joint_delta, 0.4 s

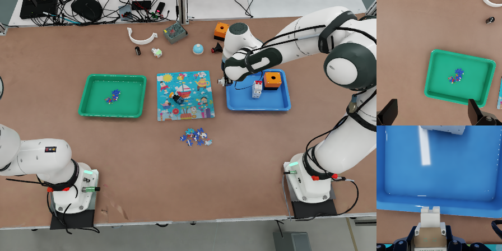R joints 31 16 4 -128 -6 145 131, 448 -200 99, 3 -2 -100, -100 -1 -3, 39. L joints 3 -3 -9 -91 2 87 -12, 530 491 506, 0 4 -100, 10 -99 -4, 90. Camera -233 9 1076, 41 0 -91, -4 -100 -1

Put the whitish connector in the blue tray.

R430454475483552461400488
